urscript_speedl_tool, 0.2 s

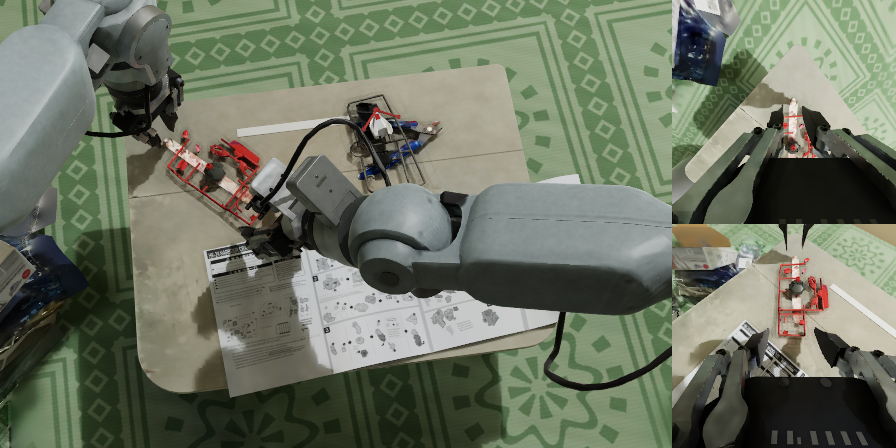R -95 967 339, -52 77 36, 59 2 81, 61. L -218 966 437, -1 100 0, 60 0 80, 24. Camera 996, 0 95 32, 100 0 0

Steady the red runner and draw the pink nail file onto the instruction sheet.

speedl(in_tool([-0.010, 0.003, 0.020, 0.00, 0.00, 0.00]), a=5) # right
rq_move(88) # right
speedl(in_tool([0.000, -0.001, 0.025, 0.00, 0.00, 0.00]), a=5) # left
rq_move(189) # left
